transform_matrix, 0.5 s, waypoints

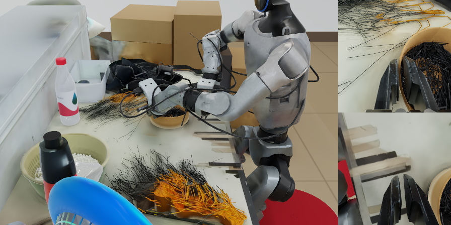R 168 -46 57, 20 46 -86, 93 -36 3, 5. L 335 -114 40, 24 -74 -62, -90 -41 14, 6. Camera 367 914 612, -8 -87 -49, -100 9 0
right matrix: 0.295 0.934 0.202 0.168 0.811 -0.357 0.464 -0.046 0.505 0.027 -0.863 0.057; gripper: 0.005
left matrix: 0.366 -0.898 0.244 0.335 -0.523 -0.415 -0.745 -0.114 0.770 0.145 -0.622 0.040; gripper: 0.006

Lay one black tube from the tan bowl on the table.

right matrix: -0.020 1.000 0.010 0.205 0.923 0.014 0.385 -0.080 0.384 0.017 -0.923 0.075; gripper: 0.004
left matrix: 0.366 -0.898 0.243 0.335 -0.523 -0.415 -0.744 -0.114 0.770 0.145 -0.622 0.040; gripper: 0.004
